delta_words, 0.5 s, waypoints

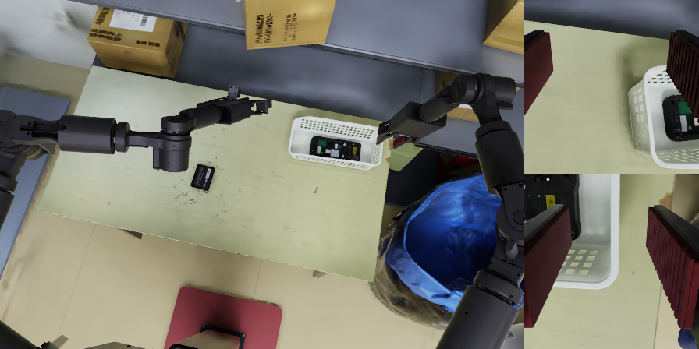R 352 1100 442, -12 99 9, 97 14 -18, 41. L -10 1037 529, 45 74 51, 89 -37 -24, 61. Camera 1238, 0 95 30, 100 0 0

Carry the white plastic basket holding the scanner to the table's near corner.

R right 0 tipaway 0 open 1 L right 88 down 69 near 34 tipnear 6 ccw 2 tipright 2 open 1
